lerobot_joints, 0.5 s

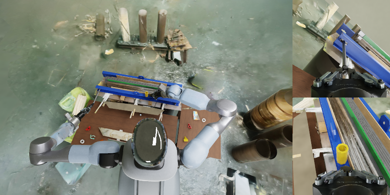R joints 33 47 -78 99 80 -30 -9, 532 12 626, 28 59 -75, 91 -42 1, 0. L joints 34 4 48 -83 -125 -11 47, 451 505 595, 86 -41 -31, -13 -76 63, 14. Camera -101 0 1794, 46 3 -88, 4 -100 -2
{"right_j1.pos": 32.5, "right_j2.pos": 47.4, "right_j3.pos": -78.4, "right_j4.pos": 98.5, "right_j5.pos": 79.7, "right_j6.pos": -30.0, "right_j7.pos": -9.1, "right_grip.pos": 0, "left_j1.pos": 34.4, "left_j2.pos": 4.0, "left_j3.pos": 48.3, "left_j4.pos": -83.3, "left_j5.pos": -125.4, "left_j6.pos": -11.0, "left_j7.pos": 47.1, "left_grip.pos": 14}

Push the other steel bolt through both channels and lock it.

{"right_j1.pos": 32.2, "right_j2.pos": 47.6, "right_j3.pos": -78.9, "right_j4.pos": 98.3, "right_j5.pos": 79.6, "right_j6.pos": -30.4, "right_j7.pos": -9.1, "right_grip.pos": 0, "left_j1.pos": 33.5, "left_j2.pos": 2.9, "left_j3.pos": 47.2, "left_j4.pos": -82.6, "left_j5.pos": -124.6, "left_j6.pos": -9.6, "left_j7.pos": 45.5, "left_grip.pos": 0}
